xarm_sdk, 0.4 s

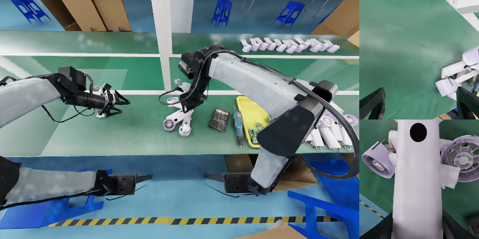R 316 -38 138, -9 20 -98, 59 -78 -21, 40. L 338 281 126, 30 -55 -78, 26 -74 62, 76. Camera 51 12 545, 46 -2 -89, -1 -100 2
right.set_servo_cartesian([316.0, -38.4, 137.8, -167.6, -2.8, 36.3])
right.set_gripper_position(348)
left.set_servo_cartesian([338.2, 281.0, 125.7, 141.2, -4.3, 23.2])
left.set_gripper_position(657)

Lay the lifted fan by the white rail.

right.set_servo_cartesian([305.5, -22.3, 168.5, -147.3, -7.4, 23.7])
right.set_gripper_position(310)
left.set_servo_cartesian([332.1, 226.1, 161.1, 127.3, -4.4, 29.2])
left.set_gripper_position(662)
